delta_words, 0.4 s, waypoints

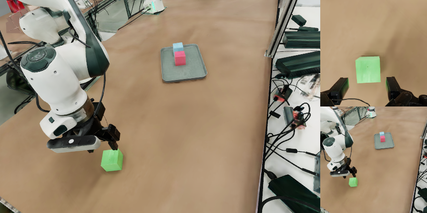R -262 525 282, 0 100 -3, -100 -1 -5, 64. Camera 642, -9 75 66, 99 12 0

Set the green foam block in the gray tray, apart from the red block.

R right 5 down 47 near 5 tipaway 2 ccw 1
